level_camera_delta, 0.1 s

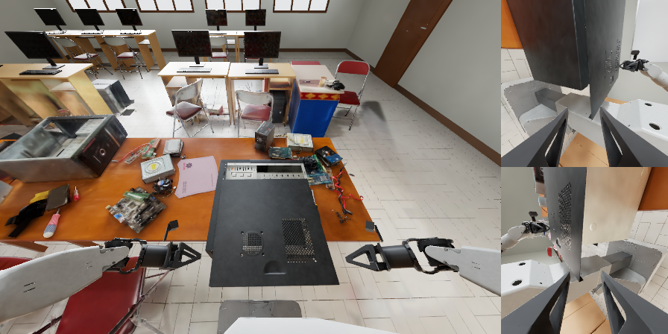R 323 582 111, -84 54 4, 54 84 7, 49. L -179 584 117, 84 53 7, 54 -84 -8, 50. Base. Head 0 50. Camera 784, 0 76 65, 100 0 0

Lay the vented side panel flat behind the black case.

R500502496497500500501 L501502495497500500499 B500500500
